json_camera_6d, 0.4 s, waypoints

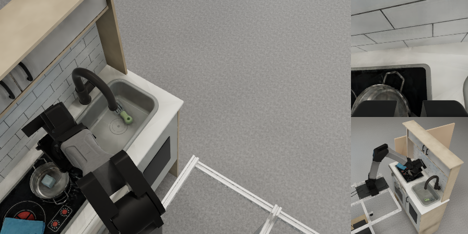R -302 134 1008, -57 26 78, 54 -60 59, 4. Camera 985, 0 -47 -88
{"arm": {"position": [-0.302, 0.134, 1.008], "rotation": [-0.618, -0.759, -0.203, 0.541, -0.598, 0.591], "gripper": 0.004}}

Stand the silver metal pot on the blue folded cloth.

{"arm": {"position": [-0.316, 0.123, 0.946], "rotation": [-0.595, -0.763, -0.251, 0.534, -0.609, 0.586], "gripper": 0.000}}
